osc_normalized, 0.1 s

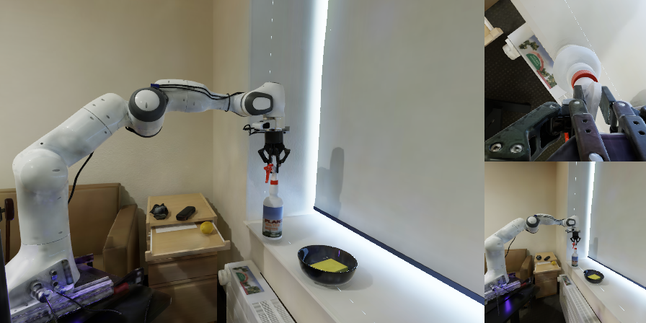R 642 -445 310, 10 -2 -99, 15 -99 3, 21. Camera -380 -805 479, 89 44 -13, 45 -89 1

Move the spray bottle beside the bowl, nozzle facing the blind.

[-0.023, -0.008, 0.001, 0.000, 0.003, 0.120, 1.00]
